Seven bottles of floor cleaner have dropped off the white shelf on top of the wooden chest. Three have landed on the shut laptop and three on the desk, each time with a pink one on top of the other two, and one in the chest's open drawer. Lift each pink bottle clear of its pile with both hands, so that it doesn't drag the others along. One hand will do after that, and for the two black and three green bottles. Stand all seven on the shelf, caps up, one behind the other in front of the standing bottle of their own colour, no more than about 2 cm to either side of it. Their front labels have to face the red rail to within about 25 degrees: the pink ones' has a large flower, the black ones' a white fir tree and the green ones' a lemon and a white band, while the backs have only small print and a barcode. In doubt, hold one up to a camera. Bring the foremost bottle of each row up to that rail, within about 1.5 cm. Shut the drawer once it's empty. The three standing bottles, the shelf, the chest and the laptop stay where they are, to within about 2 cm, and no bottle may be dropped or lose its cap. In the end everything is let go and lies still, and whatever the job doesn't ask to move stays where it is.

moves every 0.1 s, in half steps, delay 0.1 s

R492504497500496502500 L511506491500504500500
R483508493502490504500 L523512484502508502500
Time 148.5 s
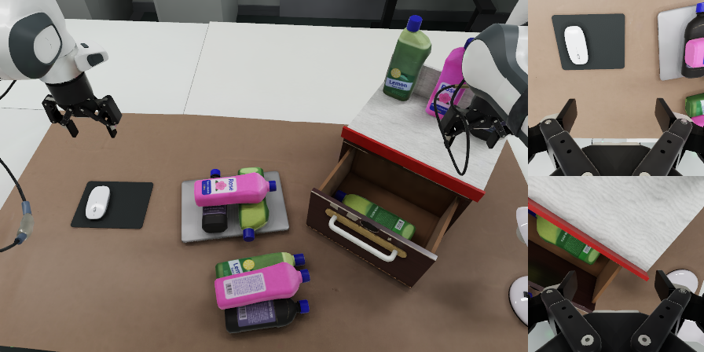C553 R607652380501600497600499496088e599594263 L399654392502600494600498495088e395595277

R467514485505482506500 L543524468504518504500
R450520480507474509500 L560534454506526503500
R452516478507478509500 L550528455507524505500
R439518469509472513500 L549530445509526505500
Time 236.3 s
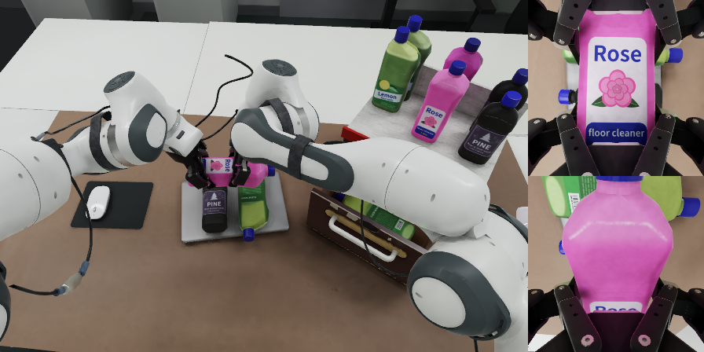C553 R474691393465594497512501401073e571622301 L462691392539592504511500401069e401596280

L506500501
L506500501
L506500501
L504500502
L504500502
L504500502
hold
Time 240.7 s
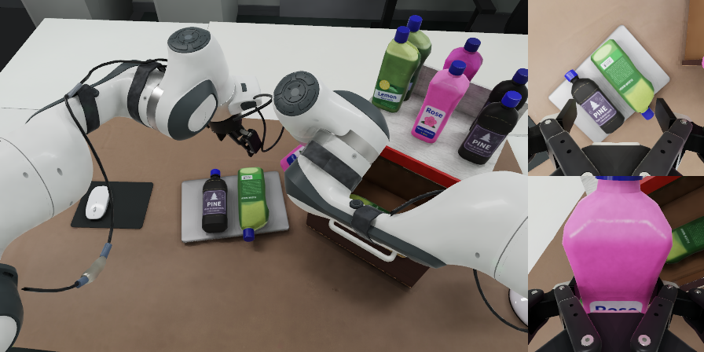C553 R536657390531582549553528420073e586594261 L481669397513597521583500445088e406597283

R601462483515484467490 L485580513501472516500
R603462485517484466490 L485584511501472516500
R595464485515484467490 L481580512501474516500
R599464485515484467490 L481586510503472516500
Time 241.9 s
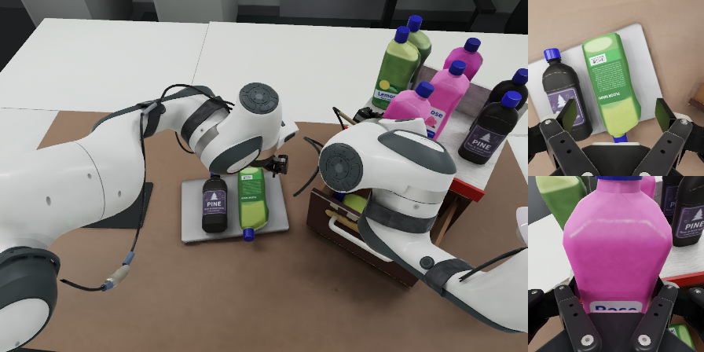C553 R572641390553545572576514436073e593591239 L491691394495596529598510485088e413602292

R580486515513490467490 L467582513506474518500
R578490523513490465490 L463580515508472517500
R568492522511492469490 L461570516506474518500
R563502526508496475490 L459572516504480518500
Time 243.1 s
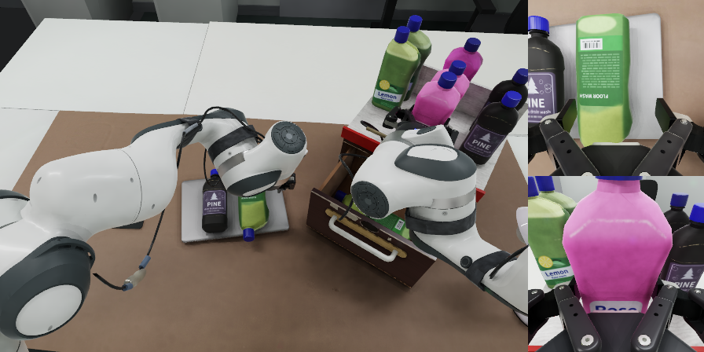C553 R590642399557522579581500442073e593591242 L494708392484594531599514507088e419607297

R521498532 L456548524501500512500
R521500532 L456548524501500512500
R517498529 L456544522501500512500
R514496525 L456538522501498512500
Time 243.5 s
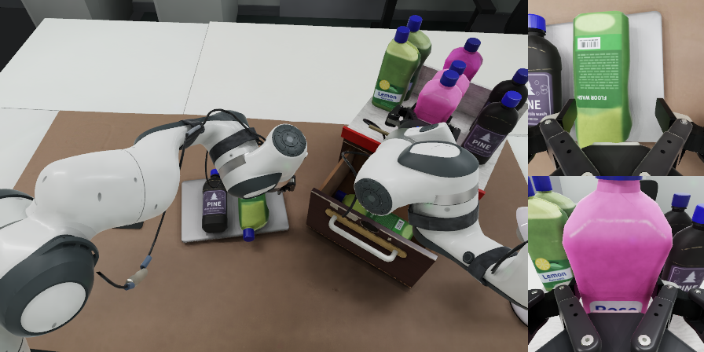C553 R592642401557522579581500442073e593591243 L494710393484594531599515507088e419608298

R512494521 L456534520501498512500
R512494519 L456532520501498512500
R512494517 L456530520501500512500
R511496515 L456530520501500512500
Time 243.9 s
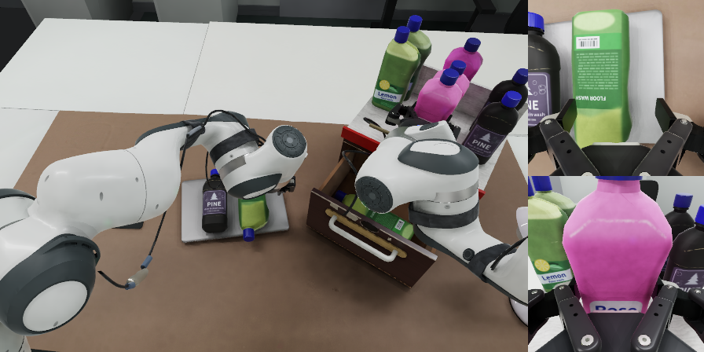C553 R592642402557522579581500442073e593591245 L493711393483594531599515507088e420608299

R507498509 L461528516501500510500
R503500506 L472522507499500508500
L486510499
L494500497
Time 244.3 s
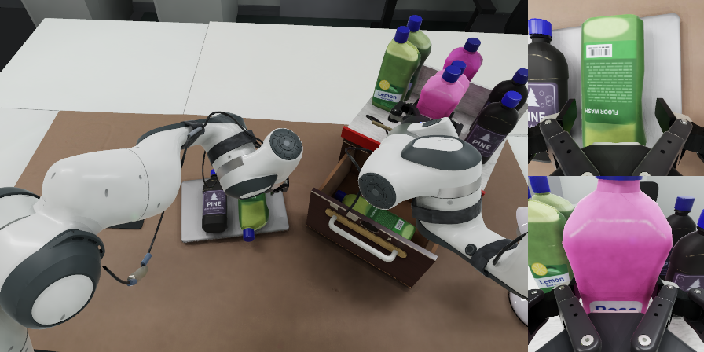C553 R593642403557521579581500442073e593591246 L489715396479593531598519507088e420609300

L496494496
L496492496
L496492496
L496492496
L498492496
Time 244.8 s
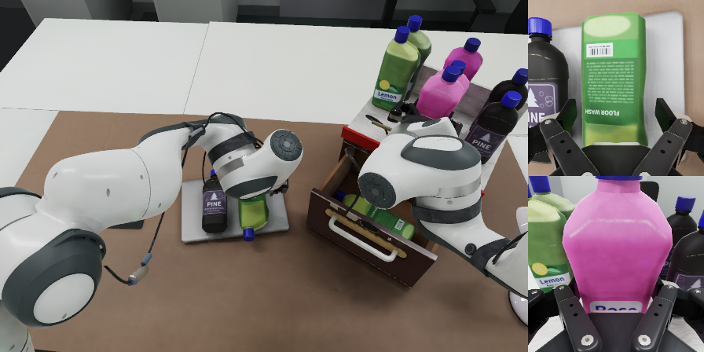C553 R593642404557521579581500442073e593591246 L488715396479593531598520507088e420609301

L498494498
L500496498
hold
hold
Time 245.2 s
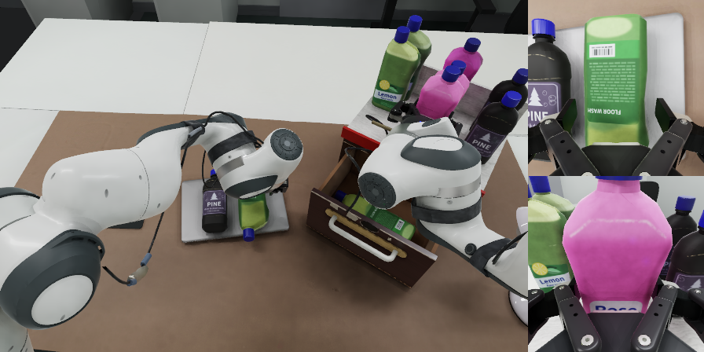C553 R593642404557521579581500442073e593591246 L488714396479593531598520507088e420609300

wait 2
R497508494500500498490 L500510498
R497520492502502496490 L500520498
R499530492 L500524498
R501538492502504496490 L500528500
R505544493502506498490 L496524502
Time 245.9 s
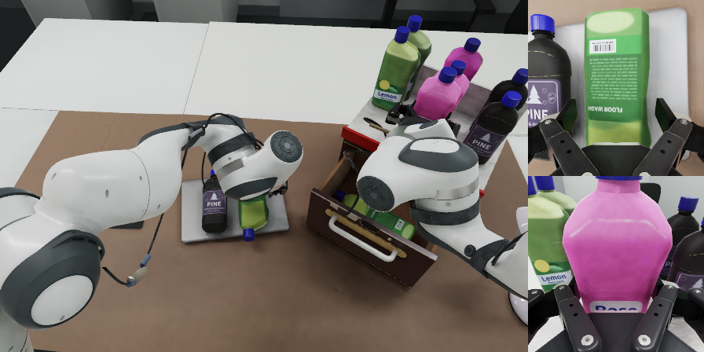C553 R592643403556521580582497443073e593591247 L487716394478593530597521507088e420609300

R508546495504506500490 L494520503
R508544497504506500490 L490520503503500494500
R508542497504506500490 L486518503505500491500
R508532495504506500490 L486520503505498488500
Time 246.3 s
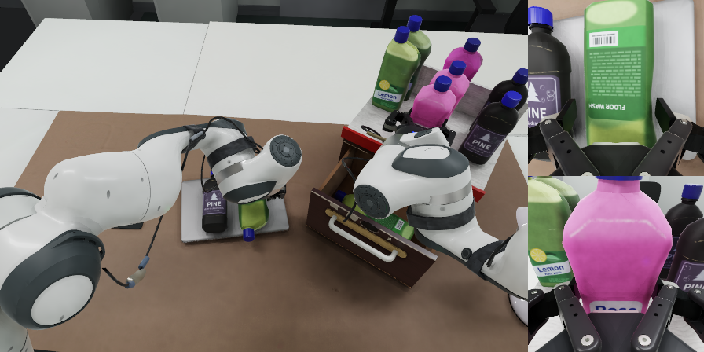C553 R592649403557520580582496443073e592591248 L486719393478593530598521506088e419609300

R507524493504506502490 L486520503505498486500
R505514488502506502490 L488528503504498480500
R504510482 L490536503504498476500
R504510480 L495546507502496474500
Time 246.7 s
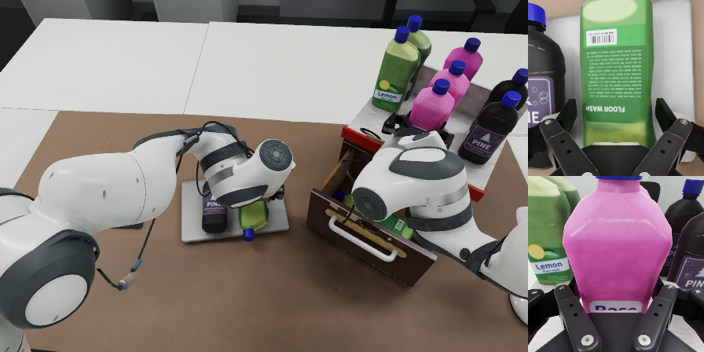C553 R592650404557520580582496443073e592591249 L487721393485594532599513506088e418608300

R504508480 L499548510502496474500
R504508478502504502515 L503536512502496480500
R504508476502506502515 L505528510501496484500
R504508476502506502515 L507516509501496488500
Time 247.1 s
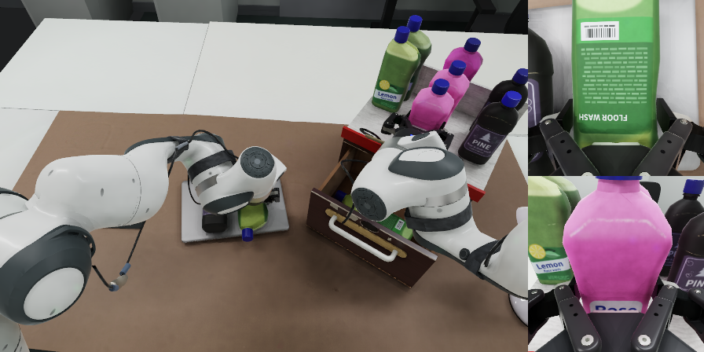C553 R592650404557520580582496443078e592591249 L486726394494594533600505506088e416608300

R502510474502504502510 L507506511499496490500
R501522472 L507502511499496492474
R501532472 L507500511499496492474
R501538468496504502500 L505500512499496492475
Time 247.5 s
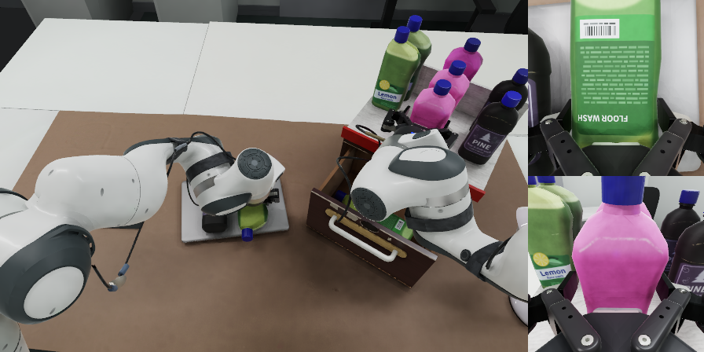C553 R591646403557517581582497443088e592591247 L486726394495594533600504506084e416608300

R501540464496506502500 L505496510499496492478
R498538456496506502500 L503488510499496492478
R495538450496506504500 L503480510499496492478
R493538440496506504500 L501464510499496492490
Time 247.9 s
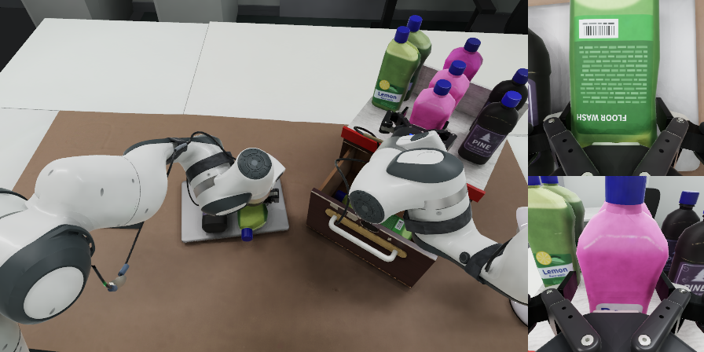C553 R590646401556517581582497443088e592591246 L486726394495594533600504506084e416608300

R492540434496508504500 L501450508499496492490
R487542425497508506500 L499428510499498494490
R484544417495508507500 L497406512
R476546418492502503500 L499398510491504489490
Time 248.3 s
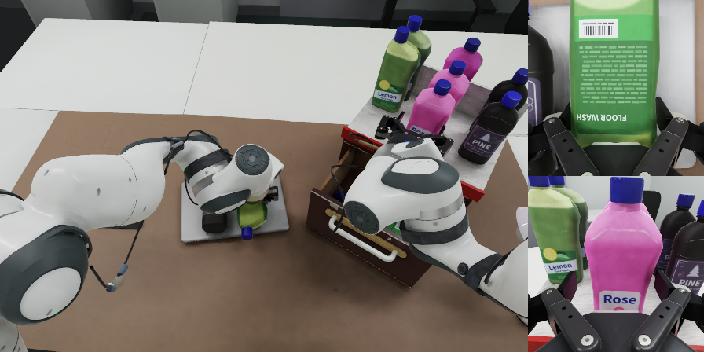C553 R586646396556516582583496444088e592591242 L486723394496595532600502507084e414606299

R473546420491496495500 L503396506482508482490
R457552428489488487500 L504402504474512474490
R442556437486482479500 L502408502469512471490
R453552450486484481500 L505426508476510476490
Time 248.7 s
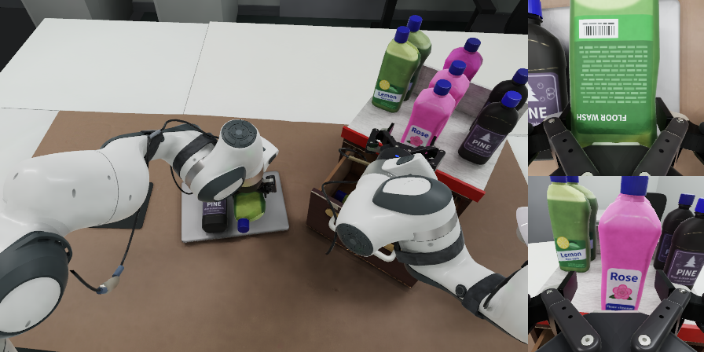C553 R577647389551514585586490450088e592591236 L485712391505598518600494504084e411604295

R448556463488482481500 L511432507478510478490
R441558471488480479500 L516436503478510476490
R442560477488480479500 L522438500478510474490
R434568480486478479500 L520434502477508472490
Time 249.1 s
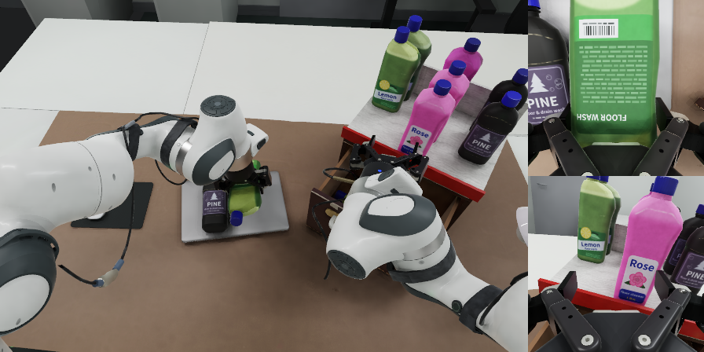C553 R567649386543511590589479460088e591591235 L484707389514599504599486500084e408603295

R426574485484476479500 L518434502477508472490
R426578487484476479500 L516434505477508472490
R423584489484476479500 L519434506477510470490
R421588489484478479500 L521436506477510470490
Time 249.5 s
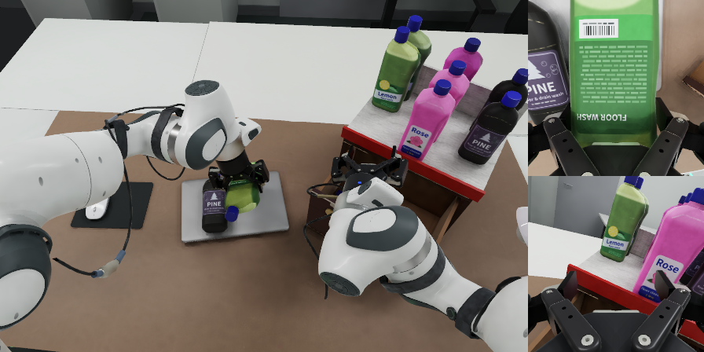C553 R555653385532509594590467473088e590591236 L484702385523597490597477499084e406603296

R419590487484478477500 L525438508475508468490
R418592483486476477500 L527440510475508468490
R418588481486476479500 L527440512475508466490
R420588479486478479500 L527440514477508466490
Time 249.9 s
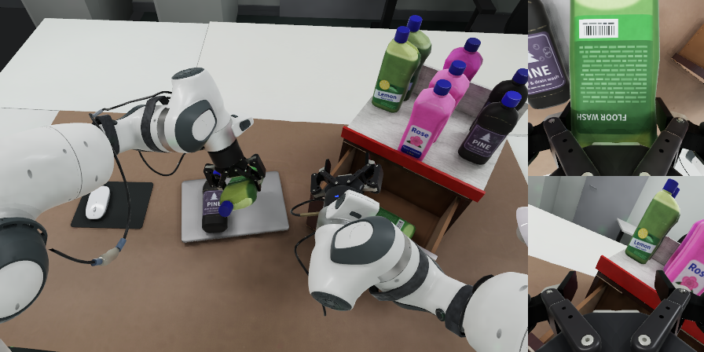C553 R541660383520509598588455487088e589591240 L484697382531592476595468499084e404604298

R444576483489486485500 L526448520483506471490
R444574481489484485500 L526446520483506471490
R440576479488482483500 L528442516481506470490
R430580476488480481500 L527436514477506466490
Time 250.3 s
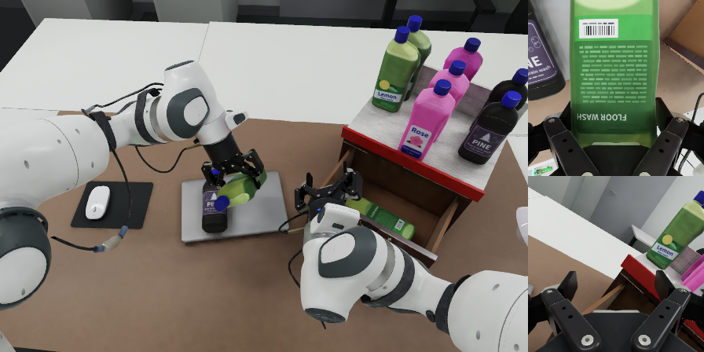C553 R531666380510510599584446497088e588592243 L484693380537586465592460499084e403606301

R444574479489486485500 L526442518483504469490
R442576477488484483500 L524442520483504467490
R438576478490482481500 L524438518481506466490
R427580474490478479500 L523434512477506464490
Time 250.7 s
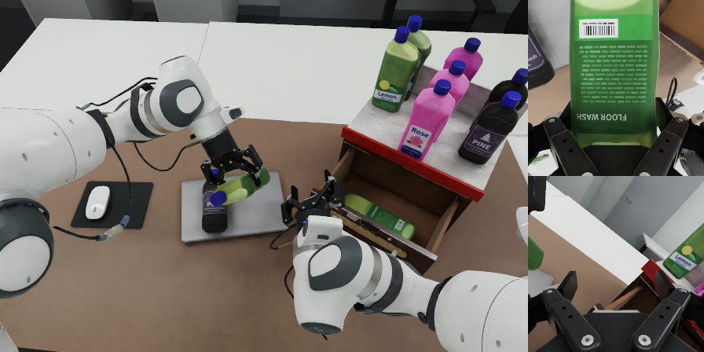C553 R521672377501512599578438507088e586592247 L485689378543578455588452501084e401608305

R446572481491486485500 L522442518483504469490
R443572487488484483500 L522436518481504466490
R437568492490480481500 L524430516477506464490
R439566493490480481500 L523428514477506464490
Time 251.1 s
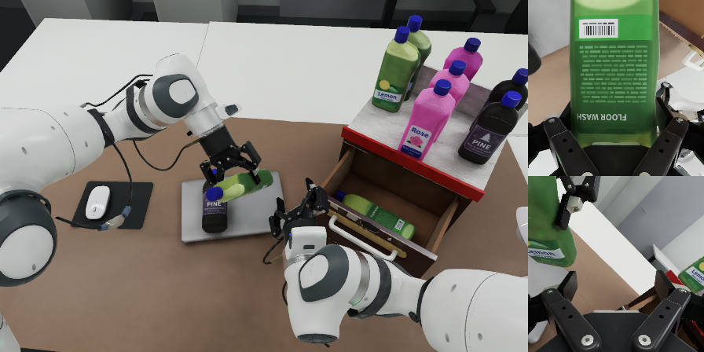C553 R512676374491513599571431515088e585592251 L485685375548569446583445503084e400611309

R445560509488482483500 L522430518479506464490
R456552520487486485500 L520432520481504466490
R464544527487488489500 L520434520483504467490
R474542528487492491500 L518438520485502469490
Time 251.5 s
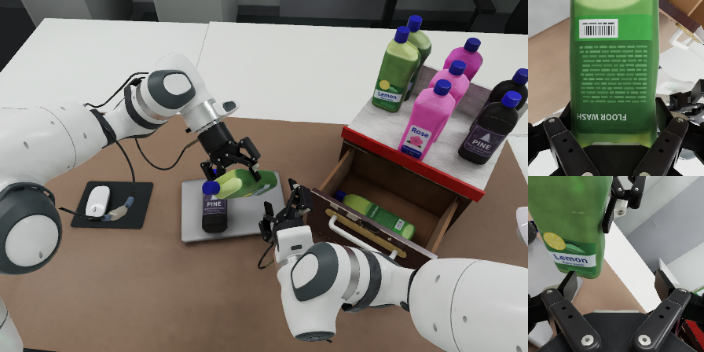C553 R504678376483515597563425522088e583593255 L486680374551559437579438506084e399614313

R484542528489496495500 L516442523487500471490
R492542525490498497500 L514446523490498475490
R494542521488500499500 L512450523492498477490
R498542520488502499500 L512450523494498476490
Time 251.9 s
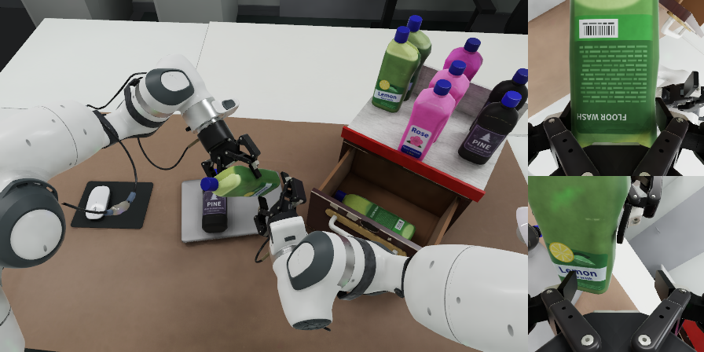C553 R501678379481515597560424523088e583594259 L486678373552553433576435508084e398616316

R498540520488502499500 L512448523494498476490
R498542520488502499500 L512448523494498476490
R501544516488502501500 L512452523494498478490
R503546510488502501500 L512456525496496480490
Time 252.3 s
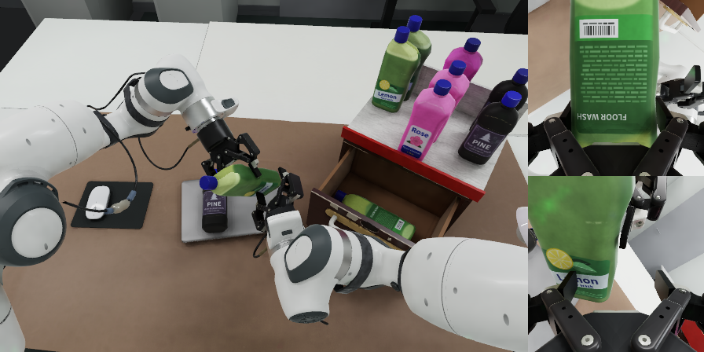C553 R500677382481515597560424524088e582594260 L486677373553550432574434509084e398617316

R505546506488502501500 L512458525496496480490
R504546504488502501500 L512458523496496480490
R506544503490502501500 L512458523496496482490
R506546503490502501500 L508466521499498486490
